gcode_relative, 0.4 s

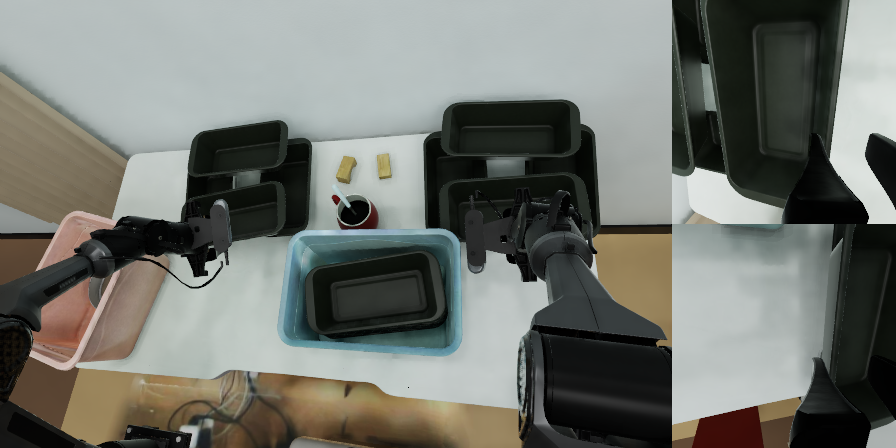R 399 -325 151, 26 1 -96, 96 3 27, 37. L 402 249 156, 28 -3 -96, -95 -15 -27, 37. Camera 145 -218 880, 35 27 -90, 7 -96 -26

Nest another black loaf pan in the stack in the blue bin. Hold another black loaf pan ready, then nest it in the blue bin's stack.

T1 G91 G1 X4.0 Y0.2 Z-20.0 A0.0 B0.0 C0.0 S37.5
T2 G91 G1 X6.1 Y-0.5 Z-19.2 A0.0 B0.0 C0.0 S38.2
